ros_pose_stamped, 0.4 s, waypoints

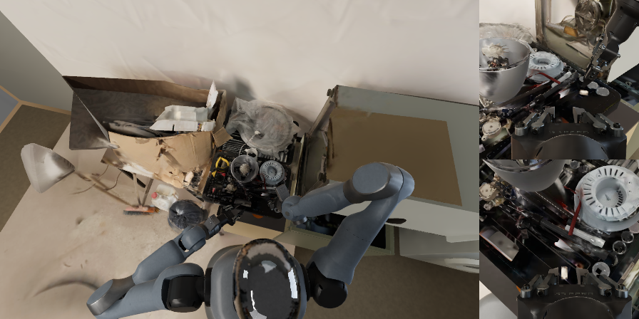R 343 -129 36, 33 15 -93, 39 -92 -2, 27. L 308 18 79, 51 -70 -51, -81 -59 0, 29. Camera 67 55 1201, 40 -2 -92, -4 -100 1
right_pose: {position: {x: 0.3428, y: -0.1292, z: 0.0363}, orientation: {x: -0.964, y: -0.194, z: -0.178, w: 0.044}}
right_gripper: {position: 0.0270}
left_pose: {position: {x: 0.3078, y: 0.0184, z: 0.0786}, orientation: {x: 0.772, y: -0.395, z: 0.444, w: 0.225}}
left_gripper: {position: 0.0287}

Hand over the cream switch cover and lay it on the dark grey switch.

right_pose: {position: {x: 0.3322, y: -0.1288, z: 0.0105}, orientation: {x: -0.957, y: -0.194, z: -0.212, w: 0.046}}
right_gripper: {position: 0.0259}
left_pose: {position: {x: 0.3076, y: 0.0182, z: 0.0785}, orientation: {x: 0.773, y: -0.394, z: 0.444, w: 0.225}}
left_gripper: {position: 0.0284}
